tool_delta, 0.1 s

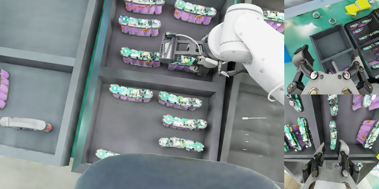R 138 902 250, -25 97 4, 15 -1 99, 38. L -372 683 325, 43 60 67, 85 -3 -53, 121. Camera 1049, 0 98 17, 100 0 0

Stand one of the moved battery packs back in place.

R507508507500499500501
